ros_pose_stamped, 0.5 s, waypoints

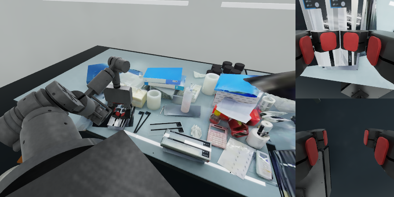R 368 -414 -127, 17 0 -99, 1 -100 0, 106. L 428 733 6, 0 0 -100, 59 -81 0, 0. Base. Head 50 39. Camera 116 47 768, 50 61 -61, 78 -63 0
right_pose: {position: {x: 0.3677, y: -0.4137, z: -0.1274}, orientation: {x: -0.996, y: -0.003, z: -0.086, w: 0.001}}
right_gripper: {position: 0.1060}
left_pose: {position: {x: 0.4279, y: 0.7334, z: 0.0055}, orientation: {x: -0.951, y: -0.310, z: -0.002, w: 0.001}}
left_gripper: {position: 0.0000}
base: {forward: 0.0000, left: 0.0000, turn_left: 0.000}
head: {pan: 0.881, tilt: 0.674}

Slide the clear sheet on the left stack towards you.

right_pose: {position: {x: 0.3678, y: -0.4137, z: -0.1274}, orientation: {x: -0.996, y: -0.004, z: -0.087, w: 0.001}}
left_pose: {position: {x: 0.4239, y: 0.7271, z: 0.0055}, orientation: {x: -0.954, y: -0.299, z: -0.003, w: 0.001}}
head: {pan: 0.880, tilt: 0.674}
